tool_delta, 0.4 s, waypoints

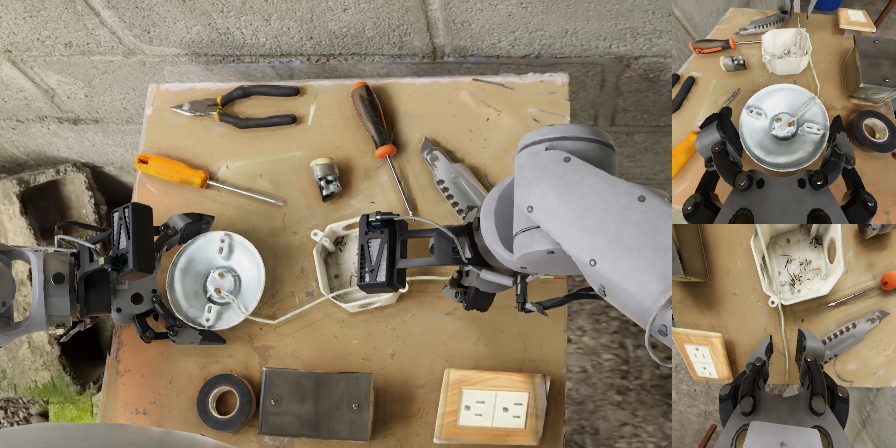R -66 916 241, -42 91 3, 5 -1 100, 32. L -308 925 246, 91 40 12, 13 0 -99, 115. Camera 956, -19 93 30, 98 20 0

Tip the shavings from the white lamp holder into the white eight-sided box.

R499498513500500500499 L500500500500500500494
